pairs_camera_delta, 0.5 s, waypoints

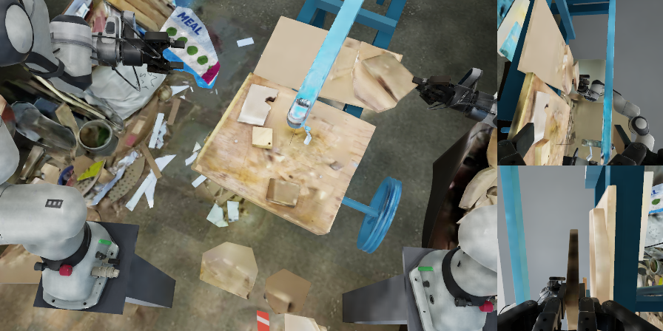R 531 -264 1245, -91 -38 15, -1 38 92, 16. L -180 -309 1099, 98 2 19, 18 -39 -90, 88. Camera 1057, 1 -38 -92

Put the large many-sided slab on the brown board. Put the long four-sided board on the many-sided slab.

R: position x=-2 y=+10 z=+20 rotation rx=-0.1 ry=+0.0 rz=-0.1 grip=-13 | L: position x=+0 y=+0 z=+0 rotation rx=+0.1 ry=-0.1 rz=+0.0 grip=-1
